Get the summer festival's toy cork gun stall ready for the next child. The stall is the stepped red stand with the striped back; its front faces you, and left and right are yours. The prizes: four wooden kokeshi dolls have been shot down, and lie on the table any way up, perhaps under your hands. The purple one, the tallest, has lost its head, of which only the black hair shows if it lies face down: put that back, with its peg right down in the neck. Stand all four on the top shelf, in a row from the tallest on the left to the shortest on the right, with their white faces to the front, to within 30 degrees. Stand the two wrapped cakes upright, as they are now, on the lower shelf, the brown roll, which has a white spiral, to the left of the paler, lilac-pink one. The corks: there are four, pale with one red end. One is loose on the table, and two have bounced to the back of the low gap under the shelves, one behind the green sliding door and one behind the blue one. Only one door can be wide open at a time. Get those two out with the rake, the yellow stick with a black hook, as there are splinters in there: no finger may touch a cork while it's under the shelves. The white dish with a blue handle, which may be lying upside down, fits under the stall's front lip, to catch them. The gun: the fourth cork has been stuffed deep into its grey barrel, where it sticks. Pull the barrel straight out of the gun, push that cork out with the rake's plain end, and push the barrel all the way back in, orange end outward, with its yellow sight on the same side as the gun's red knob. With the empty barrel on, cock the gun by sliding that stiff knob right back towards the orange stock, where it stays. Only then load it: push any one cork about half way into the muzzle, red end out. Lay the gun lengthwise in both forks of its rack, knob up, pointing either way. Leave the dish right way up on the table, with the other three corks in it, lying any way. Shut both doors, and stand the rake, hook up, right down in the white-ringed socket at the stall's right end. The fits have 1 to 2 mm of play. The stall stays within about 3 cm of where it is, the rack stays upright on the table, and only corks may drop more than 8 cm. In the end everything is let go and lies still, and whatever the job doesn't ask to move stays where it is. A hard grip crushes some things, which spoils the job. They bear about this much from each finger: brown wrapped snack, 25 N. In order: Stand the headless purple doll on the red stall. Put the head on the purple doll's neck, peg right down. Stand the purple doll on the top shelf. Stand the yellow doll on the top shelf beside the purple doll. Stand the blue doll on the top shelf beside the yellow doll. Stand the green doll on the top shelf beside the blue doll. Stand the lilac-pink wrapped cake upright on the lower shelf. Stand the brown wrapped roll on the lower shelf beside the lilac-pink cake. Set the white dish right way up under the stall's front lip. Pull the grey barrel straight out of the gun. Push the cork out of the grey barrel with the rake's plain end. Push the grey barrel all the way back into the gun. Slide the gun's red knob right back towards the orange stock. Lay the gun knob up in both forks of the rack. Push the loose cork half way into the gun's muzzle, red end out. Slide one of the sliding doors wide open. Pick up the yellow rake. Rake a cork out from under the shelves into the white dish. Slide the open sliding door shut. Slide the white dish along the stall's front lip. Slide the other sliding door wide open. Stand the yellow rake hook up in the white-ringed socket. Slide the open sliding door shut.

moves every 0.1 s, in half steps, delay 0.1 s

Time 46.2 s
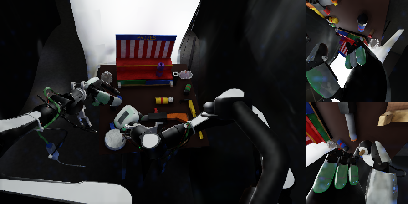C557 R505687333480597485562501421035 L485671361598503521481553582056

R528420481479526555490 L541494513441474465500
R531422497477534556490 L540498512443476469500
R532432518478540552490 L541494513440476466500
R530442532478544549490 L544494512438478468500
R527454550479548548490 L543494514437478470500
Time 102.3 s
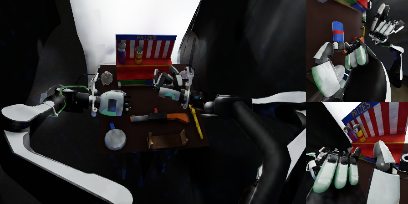C557 R532663395485544588596484524045 L487688365527594521596473494030

L507482508466446465490
L510480510466446465490
L508482512464448465490
L510482513465448464490
L509482518466448465490
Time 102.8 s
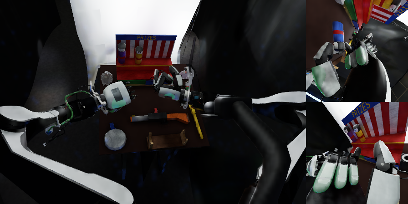C557 R532663395485544588596484524045 L493685366551586508574451546030

L510482519465448464490
L512482523465448464490
L513482526465448464490
L516480528465448464490
L519480531466448462490
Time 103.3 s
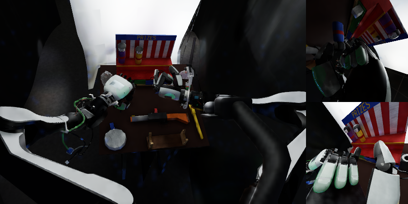C557 R532663395485544588596484524045 L497684371572569510529457586030

L520480532467448461490
L521482535466450459490
L523482539466450459490
L522480543466450462490
L518480538476462470490
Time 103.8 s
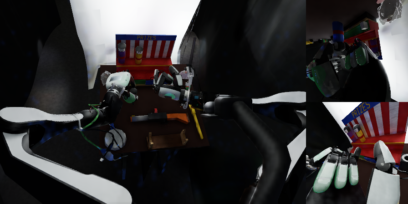C557 R532663395485544588596484524045 L502682378583550527477486596030

L513482531485474477490
L498488522493484489490
L486490517500490497490
L479492514503494503490
L476492511503494503490
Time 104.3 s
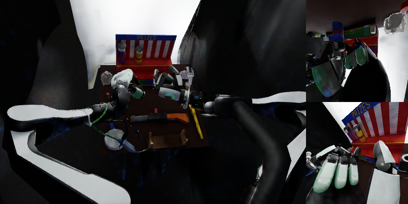C557 R532663395485544588596484524045 L508681381585541532464502593030

L477494510
L477494510502494501490
L481496508
L487496507
L493498505
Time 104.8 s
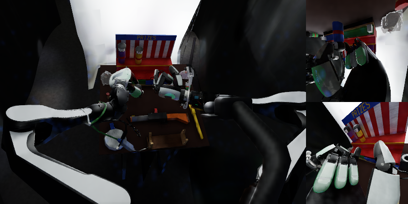C557 R532663395485544588596484524045 L506680382584541534462501593030

hold
hold
hold
L502506501494500501490
L502510504489500501490
L503514505486500499490
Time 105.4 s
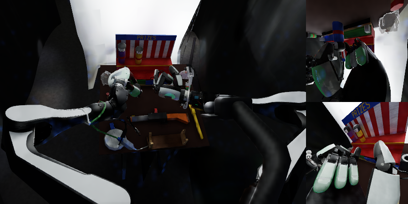C557 R532663395485544588596484524045 L504681383583543535461502592030

L508516506487500497490
L509516505490500497490
L507512503493502497490
L506512502
L504514501496502499490
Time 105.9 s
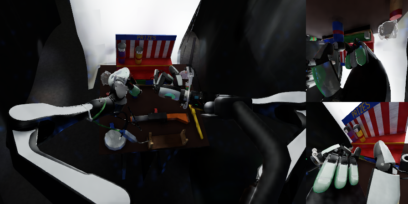C557 R532663395485544588596484524045 L504684384584545531460511591030

L503514500
L506510499
L504510498
L504508498
L503506497
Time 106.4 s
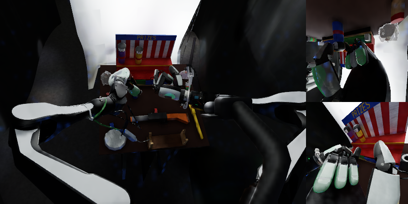C557 R532663395485544588596484524045 L504685385584545531460512591030

L504502498
hold
L504502498
L503502497
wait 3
L500500500500500500523
L500500500500500500523
L500500500500500500519
L500500500500500500512
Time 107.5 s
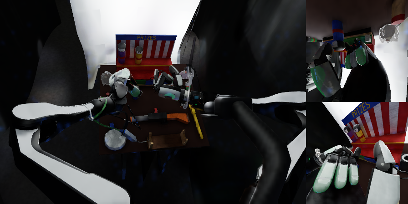C557 R532663395485544588596484524045 L505686384584545530461512591037

L500500500500500500508
L500500500500500500506
L500500500500500500505
L500500500500500500505
L500500500500500500505
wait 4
L500490500
L500480500
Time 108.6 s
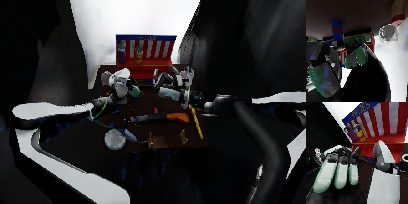C557 R532663395485544588596484524045 L504686384584545530461512591043

L500458500
L499440502
R495502478496500499500 L499436504
R490506456490500500500 L496440505
R471518412477496500500 L482446493503502503500
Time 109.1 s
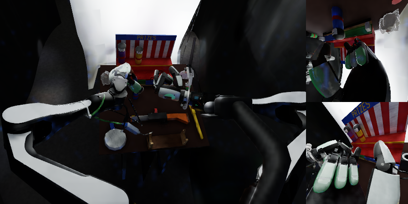C557 R532663393485545588596484524045 L505677384584546529461512591043

R456530382467492499500 L468446482503508505500
R435554386457488499500 L441432465504514511500
R422572406450486498500 L416418455506520515500
R415580462453488498500 L421424464507514511500
R409582501460488498500 L432438476509506505500
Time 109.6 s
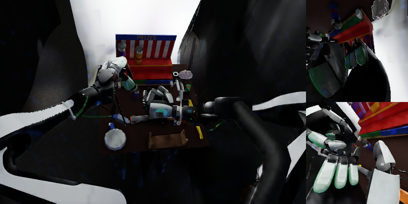C557 R520674372480571567594494534045 L496663377582555518474507596043

R426556528477492500500 L462468487
R445540530487494500500 L485486493
R467518515494496501500 L497496497
R482506503
R491502498
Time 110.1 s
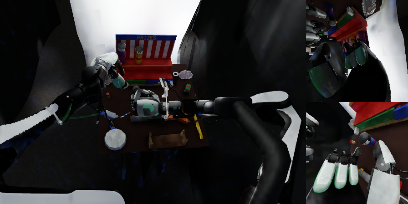C557 R509685376479583552593499537045 L489658374581556519475504597043

R495500496
R495500496
R497500497
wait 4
R495506503502496501500
R491510508502492501500
R486520514500488500500
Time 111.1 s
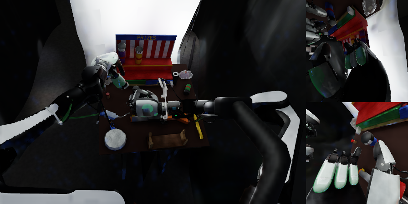C557 R507685376477582552592500540045 L490658374581555519475504597043

R486524520501488498500
R486522517501490498500
R489518514
R490516512
R493516512
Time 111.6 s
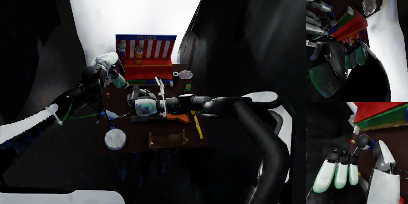C557 R505689380474582551589500546045 L490658374581555519475504597043

R492516509
R495512506
R495512506
R497512507
R498510506
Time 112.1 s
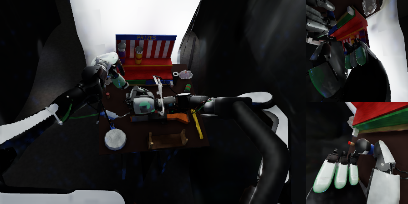C557 R503691382473582551588500547045 L490658374581555519475504597043

R500508500
R501506498
R501506498
R503504500
R503504500
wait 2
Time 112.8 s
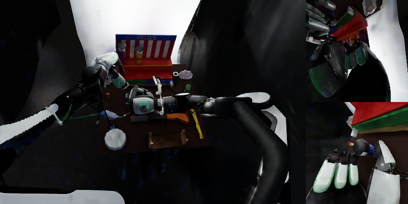C557 R502692382473582551588500547045 L490658374581555519475504597043

hold
hold
R500500500500500500460
R500500500500500500460
R500500500500500500465
R500500500500500500480
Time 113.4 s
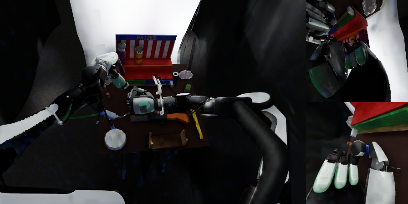C557 R503692383473582551588500547025 L490658374581555519475504597043

R500500500500500500480
R500500500500500500480
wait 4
R500496500
R500494500
R500480500
R500470500
R508458512502502501490
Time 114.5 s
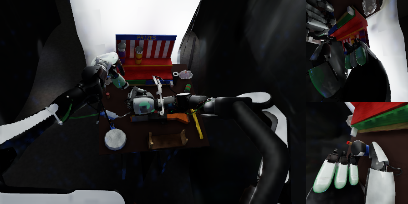C557 R503691382474583550588500547025 L490658374581555519475504597043

R513448526503506503490
R528428554503514500490
R540412574503522500490
R554400595507528501490
R562404604506530499490
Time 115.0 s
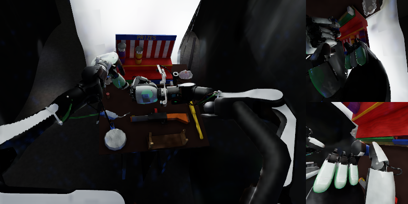C557 R507678390478583551592500539025 L490658374581555519475504597043

R567422611506532499490
R566434615504534501490
R556460597504528501490
R542476572506520499490
R521490535503510500490
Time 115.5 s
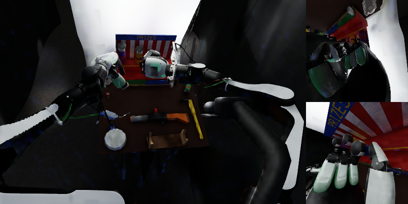C557 R521664414492582556599500515025 L490658374581555519475504597043

R501494511
R491494498
R491496498
R496496499
R496496499
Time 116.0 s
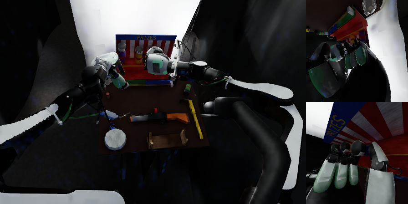C557 R523664417494582557599499512025 L490658374581555519475504597043

R497496500
hold
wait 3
R498502506499502502490
R496504515499506502490
R492508519499508502490
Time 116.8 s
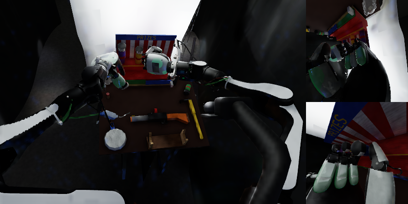C557 R522663417493582557599500512025 L490658374581555519475504597043

R492510522500508503490
R493512518500506503490
R494512513499506502490
R497516507
R498518506
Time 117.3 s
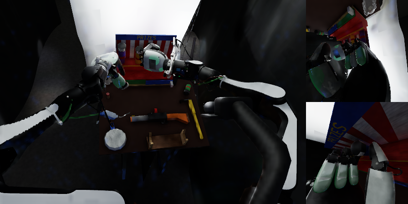C557 R520664421493582557600503507025 L490658374581555519475504597043

R500518503
R502514501
R500512500
R500508500
R503506500
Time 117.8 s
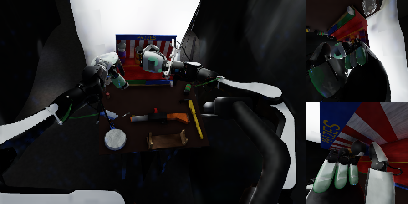C557 R520666421494582557600503506025 L490658374581555519475504597043

R503504500
R503504500
R504504501
R502502501
hold
hold
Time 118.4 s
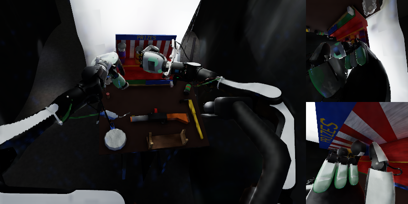C557 R520667421494582557600503506025 L490658374581555519475504597043

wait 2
R503502497
R504506495
R506508492499500502490
R506508492
R507504495
